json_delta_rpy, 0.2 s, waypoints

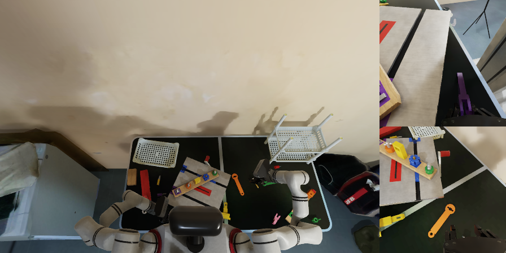R 345 -332 153, 30 32 -90, 84 -53 9, 43. L 149 135 18, -14 -50 -85, -96 27 0, 23. Camera -12 21 1329, 50 0 -87, 0 -100 0

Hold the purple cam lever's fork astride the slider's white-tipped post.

{"right": {"position": {"x": -0.3, "y": -0.3, "z": 0.0}, "grip": 0.69}, "left": {"position": {"x": -1.1, "y": -0.1, "z": 0.5}, "rotation": {"roll": 0.0, "pitch": -0.1, "yaw": 0.0}, "grip": 0.00}}
